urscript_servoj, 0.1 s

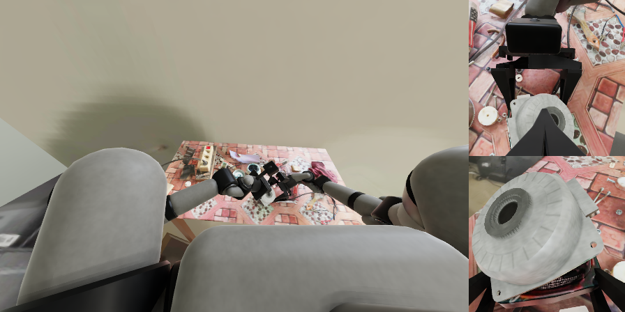R joints -16 36 -35 -64 14 -38 -84, 398 -104 27, -33 84 -42, 93 37 1, 74. L joints -13 42 -56 -131 20 43 -7, 378 -81 124, 28 -71 -65, -92 -39 2, 0. Torso joints 600. Base. Camera 64 60 633, 70 0 -72, 0 -100 0
servoj([-0.2838, 0.6328, -0.6189, -1.1164, 0.2361, -0.6715, -1.4658]) # right
rq_move(46) # right
servoj([-0.2202, 0.7297, -0.9702, -2.2828, 0.3512, 0.7507, -0.1248]) # left
rq_move(255) # left
set_torso([0.600])
set_base([0.000, 0.000, 0.0000])

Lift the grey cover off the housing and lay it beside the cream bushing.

servoj([-0.2818, 0.6362, -0.6252, -1.1214, 0.2365, -0.6699, -1.4596]) # right
rq_move(100) # right
servoj([-0.2254, 0.7298, -1.0008, -2.2847, 0.3280, 0.7762, -0.1007]) # left
rq_move(139) # left
set_base([0.000, 0.000, 0.0005])
